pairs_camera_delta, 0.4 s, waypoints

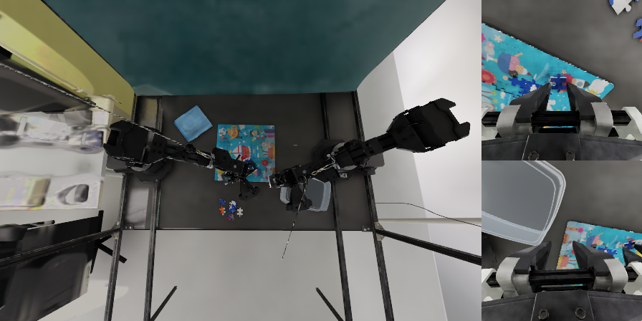R 186 81 695, 3 19 98, -98 19 -1, 34. L -8 66 769, 1 19 98, -91 41 -7, 26. Camera 807, -2 -20 -98

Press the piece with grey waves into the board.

R: position x=+2 y=+0 z=+1 rotation rx=+0.0 ry=+0.2 rz=-0.2 grip=+1 | L: position x=+53 y=-55 z=+18 rotation rx=+0.3 ry=+5.9 rz=+25.7 grip=-11
